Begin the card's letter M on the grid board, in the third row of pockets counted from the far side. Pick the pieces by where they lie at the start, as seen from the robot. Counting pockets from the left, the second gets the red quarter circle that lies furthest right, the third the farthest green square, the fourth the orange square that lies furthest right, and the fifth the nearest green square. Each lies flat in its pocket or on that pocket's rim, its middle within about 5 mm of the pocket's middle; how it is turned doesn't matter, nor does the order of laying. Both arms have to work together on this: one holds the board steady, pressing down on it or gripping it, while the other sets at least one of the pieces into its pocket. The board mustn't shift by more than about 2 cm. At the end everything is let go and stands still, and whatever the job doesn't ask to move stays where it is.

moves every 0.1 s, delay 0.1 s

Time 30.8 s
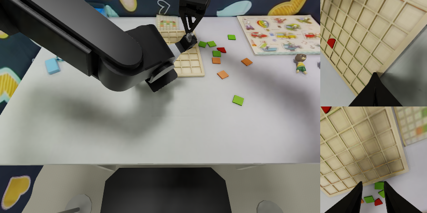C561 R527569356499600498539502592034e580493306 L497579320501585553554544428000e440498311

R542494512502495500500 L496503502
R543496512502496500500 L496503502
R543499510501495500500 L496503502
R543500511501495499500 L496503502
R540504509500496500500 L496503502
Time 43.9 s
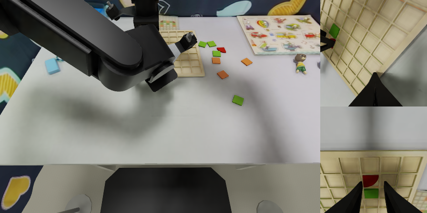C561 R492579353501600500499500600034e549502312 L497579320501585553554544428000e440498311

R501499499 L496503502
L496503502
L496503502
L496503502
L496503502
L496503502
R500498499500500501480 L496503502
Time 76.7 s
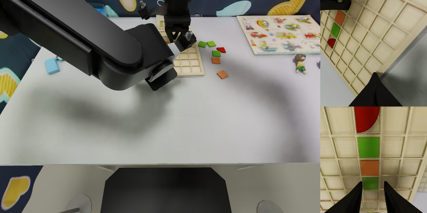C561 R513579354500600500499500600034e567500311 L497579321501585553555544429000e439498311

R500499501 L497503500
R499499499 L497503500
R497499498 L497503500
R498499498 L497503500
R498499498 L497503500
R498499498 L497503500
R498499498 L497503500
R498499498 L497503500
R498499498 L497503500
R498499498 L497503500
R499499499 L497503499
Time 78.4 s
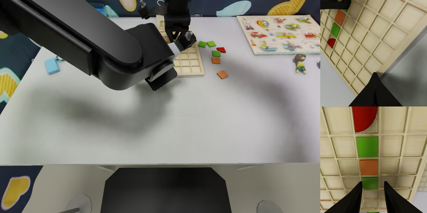C561 R513579354500600499500501600034e567500311 L497579321501585553555544429000e439498311

R500477500 L497492501e490500498
R502470501 L499489502
R504467501 L502484502
R508466501 L500476501
R511467501 L498468501
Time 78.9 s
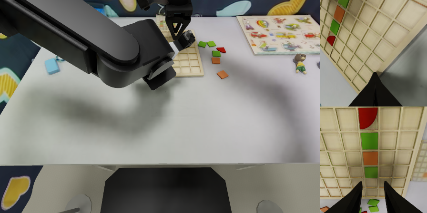C561 R514572354501600499500501600034e567496310 L496577320498586550554543428000e437498311

R508473501 L497467500
R505479500 L498474499e487486492
R502484499 L498480497e489490494
R502484499e502486495 L499482499
R502483500e502485495 L499483499
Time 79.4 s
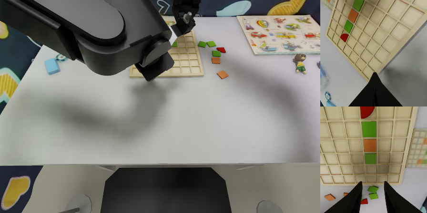C561 R517566354501600499500501600034e570492308 L494569319499586551555543428000e432493308

R505484501 L499483499
R503488499 L499483499
R503489498 L499484499
R503488499 L499485500
R503488499 L500488500
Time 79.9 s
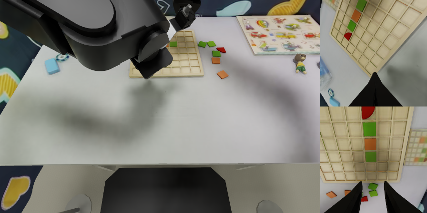C561 R518563354500600499500501600034e570490307 L493565318499586551555543428000e431490307

R502489500 L500490501
R502490500 L500490502
R502491500 L500490502
R502491500 L501493501
R501492500 L500497500
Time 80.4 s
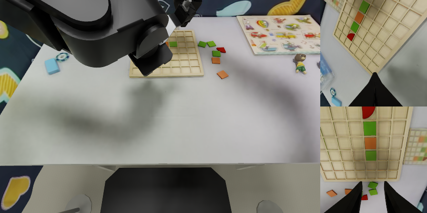C561 R518562354500600500500500600034e571489307 L493563318499585552555544429000e430489306

R500496499 L500498500
R499498499 L500498500
hold
hold
hold
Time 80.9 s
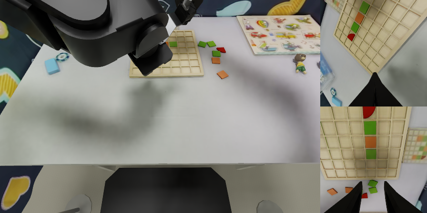C561 R518561354500600500499500600034e571488306 L493563318500585552555544429000e430489306

hold
hold
hold
hold
hold
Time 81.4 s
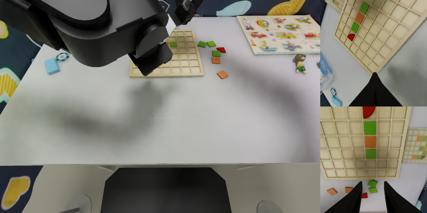C561 R518561354500600500499500600034e571488306 L493563318500585552555544429000e430489306

hold
hold
hold
hold
hold
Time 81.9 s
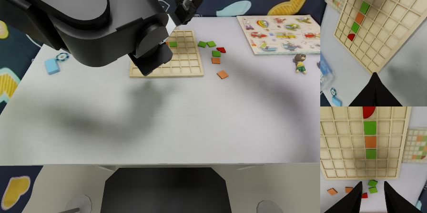C561 R519561354500600500499500600034e571488306 L493563318500585552555544429000e430489306

done
